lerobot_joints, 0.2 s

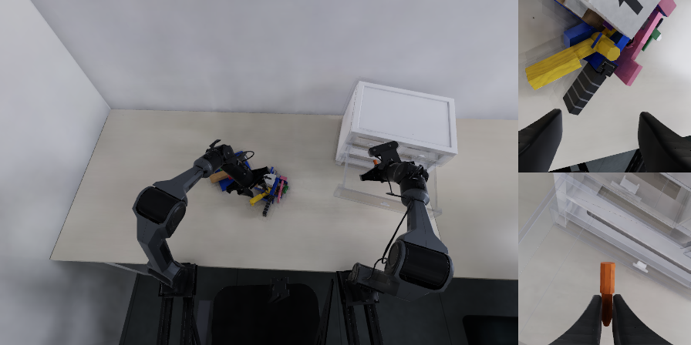R joints -24 81 -54 12 37 -40, 344 -368 190, 53 -5 -85, 22 -96 19, 7. L joints -29 106 -70 -38 58 -18, 283 38 126, -13 -51 -85, 27 -84 46, 54. Camera -93 13 992, 46 2 -89, 3 -100 -1
{"right_j1.pos": -23.5, "right_j2.pos": 81.3, "right_j3.pos": -54.3, "right_j4.pos": 12.1, "right_j5.pos": 37.1, "right_j6.pos": -39.8, "right_grip.pos": 7, "left_j1.pos": -28.9, "left_j2.pos": 106.3, "left_j3.pos": -69.8, "left_j4.pos": -37.7, "left_j5.pos": 57.7, "left_j6.pos": -18.2, "left_grip.pos": 55}

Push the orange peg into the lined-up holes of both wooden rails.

{"right_j1.pos": -17.6, "right_j2.pos": 81.6, "right_j3.pos": -53.0, "right_j4.pos": 13.6, "right_j5.pos": 29.3, "right_j6.pos": -41.3, "right_grip.pos": 0, "left_j1.pos": -26.7, "left_j2.pos": 104.9, "left_j3.pos": -68.5, "left_j4.pos": -42.5, "left_j5.pos": 57.4, "left_j6.pos": -17.3, "left_grip.pos": 55}
